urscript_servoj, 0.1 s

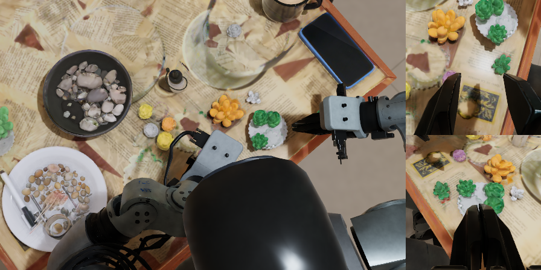R joints 6 -42 -5 -10 13 -2 72, 175 -145 77, 22 81 -54, 96 -28 -2, 0. L joints -36 39 -45 -44 -99 64 61, 156 -10 82, 32 -52 -79, -78 -62 9, 41. Camera 88 49 913, 15 -5 -99, -31 -95 0
servoj([0.1035, -0.7287, -0.0872, -0.1812, 0.2277, -0.0420, 1.2533]) # right
rq_move(255) # right
servoj([-0.6332, 0.6772, -0.7850, -0.7656, -1.7250, 1.1124, 1.0721]) # left
rq_move(129) # left

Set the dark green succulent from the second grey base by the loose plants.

servoj([0.0863, -0.7186, -0.0633, -0.1455, 0.2121, -0.0820, 1.2555]) # right
servoj([-0.6664, 0.5802, -0.8533, -0.7126, -1.6781, 1.1154, 1.1297]) # left
rq_move(132) # left
